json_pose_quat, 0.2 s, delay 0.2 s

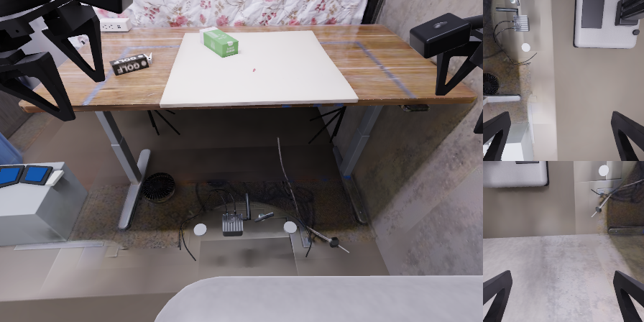R 350 -249 229, 0 0 -100, 100 -3 0, 89. L 334 259 262, 0 -17 -99, -100 -3 1, 89. Base. Camera 65 59 415, 69 0 -72, 0 -100 0
{"right": {"position": [0.350, -0.249, 0.229], "rotation": [0.001, 0.717, 0.697, 0.001], "gripper": 0.089}, "left": {"position": [0.334, 0.259, 0.262], "rotation": [0.062, 0.715, -0.694, 0.058], "gripper": 0.089}, "base": [0.000, 0.000, 0.000]}

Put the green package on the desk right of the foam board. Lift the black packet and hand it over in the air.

{"left": {"position": [0.335, 0.259, 0.262]}, "base": [0.016, 0.000, 0.000]}
